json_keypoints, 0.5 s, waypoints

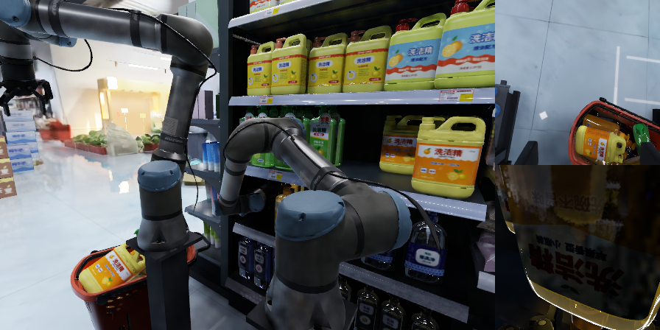R 731 201 196, 87 -36 35, 38 92 -1, 52. L -184 667 530, 7 36 -93, 99 10 12, 88. Camera -396 -396 538, 77 60 -21, 61 -79 0
{"right": {"points": [626.8, 243.7, 153.5, 716.7, 167.7, 196.4, 744.5, 234.5, 195.6]}, "left": {"points": [-193.0, 624.4, 642.1, -131.0, 672.5, 536.6, -237.3, 661.9, 524.1]}}

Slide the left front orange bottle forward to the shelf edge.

{"right": {"points": [632.2, 242.2, 153.1, 722.7, 167.8, 196.0, 749.1, 231.0, 195.2]}, "left": {"points": [-192.8, 624.1, 642.3, -130.8, 672.3, 536.8, -237.1, 661.6, 524.3]}}
